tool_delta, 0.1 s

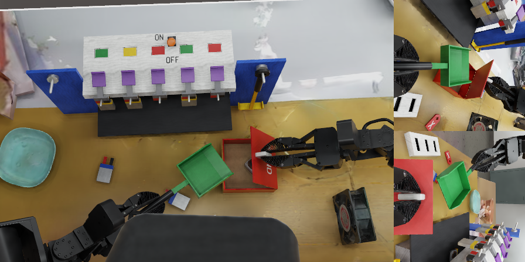R 155 959 216, -92 40 -1, -1 0 100, 10. L -88 945 108, 64 61 46, 58 0 -82, 14. Camera 1104, 0 96 27, 100 0 0

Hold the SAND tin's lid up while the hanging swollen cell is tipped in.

R500500500500500500490 L481493497500505500486
